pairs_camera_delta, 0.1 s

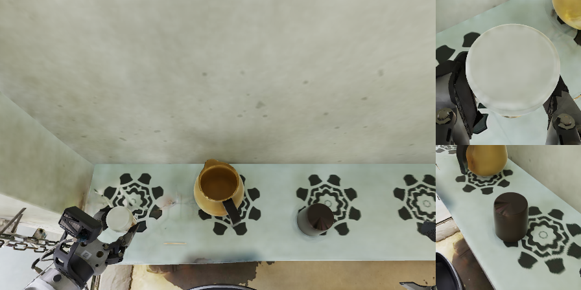R 361 196 529, -81 -47 34, 57 -75 33, 120. L -205 167 619, 44 -54 72, 87 44 -21, 50. Camera 762, -1 -41 -91

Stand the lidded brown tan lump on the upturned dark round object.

R: position x=+0 y=+0 z=+0 grip=+1 | L: position x=+52 y=-36 z=-30 rotation rx=+1.5 ry=+3.0 rz=+5.7 grip=-18
